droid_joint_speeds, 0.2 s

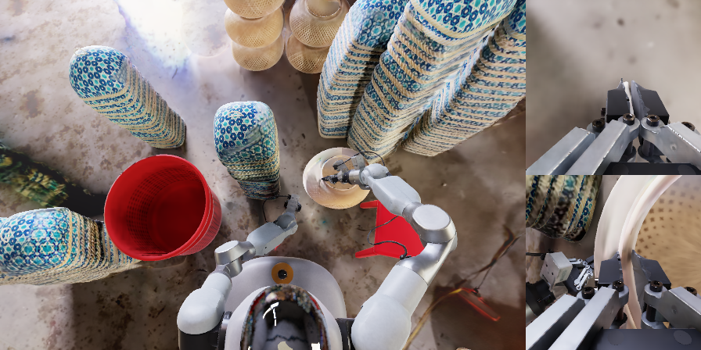R joints 17 50 -94 58 105 -24 -31, 562 -195 217, 18 58 -80, 42 -78 -47, 10. L joints 33 -90 43 -40 -59 5 -28, 506 -65 9, 61 -17 -77, -26 -97 1, 6. Camera 177 12 1507, 29 7 -95, 4 -100 -6

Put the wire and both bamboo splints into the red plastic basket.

[0.00, 0.00, 0.00, 0.00, 0.00, 0.00, 0.00, 1.00, 0.00, 0.00, -0.01, -0.01, 0.00, -0.01, 0.00, 1.00]
